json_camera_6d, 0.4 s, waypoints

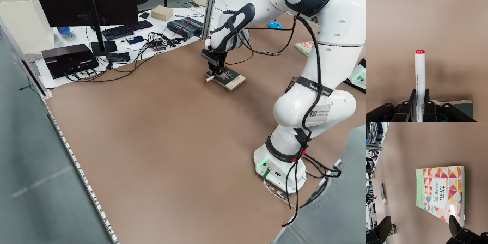R 1217 -736 1548, -81 54 22, 48 41 77, 87. L 184 -269 1159, -8 64 76, -64 -62 45, 14. Camera 773, 8 -65 -76
{"right": {"position": [1.217, -0.736, 1.548], "rotation": [-0.325, -0.737, 0.593, 0.482, 0.411, 0.774], "gripper": 0.087}, "left": {"position": [0.184, -0.269, 1.159], "rotation": [-0.760, 0.457, -0.461, -0.645, -0.617, 0.452], "gripper": 0.014}}

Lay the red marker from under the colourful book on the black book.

{"right": {"position": [1.217, -0.736, 1.548], "rotation": [-0.325, -0.736, 0.594, 0.482, 0.412, 0.774], "gripper": 0.088}, "left": {"position": [0.252, -0.317, 1.207], "rotation": [-0.685, 0.520, -0.510, -0.725, -0.561, 0.400], "gripper": 0.000}}
